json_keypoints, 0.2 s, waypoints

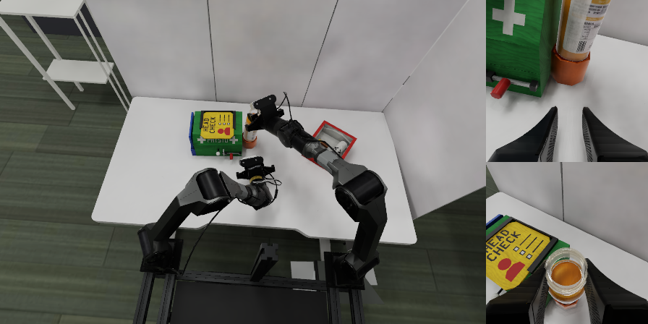R 464 33 217, 69 51 -52, 58 -81 -2, 33. L 364 22 48, 87 14 -47, 24 -96 16, 24. Camera -136 40 961, 48 2 -88, 8 -100 2
{"right": {"points": [381.4, -27.5, 279.3, 448.7, 54.8, 217.7, 479.7, 11.6, 216.8]}, "left": {"points": [259.6, 6.0, 104.8, 369.4, 1.3, 51.8, 359.0, 43.6, 44.9]}}

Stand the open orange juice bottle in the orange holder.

{"right": {"points": [381.7, -26.4, 276.3, 458.3, 42.3, 213.7, 470.1, 26.1, 213.5]}, "left": {"points": [259.5, 6.1, 104.7, 369.2, 1.8, 51.6, 358.9, 43.6, 44.7]}}
